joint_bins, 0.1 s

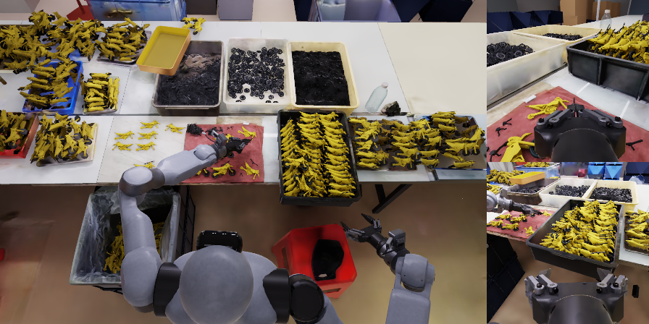R joints -132 49 108 121 51 -35 -55, 300 -451 206, 74 32 -59, 39 -92 -1, 90. L joints -17 -67 81 -60 -88 -1 6, 738 -55 48, 60 -66 -45, -74 -67 0, 3. Camera -85 -47 1274, 49 1 -87, 5 -100 1

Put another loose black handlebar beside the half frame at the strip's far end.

128 128 128 128 128 128 128 255 132 118 127 142 128 127 132 0
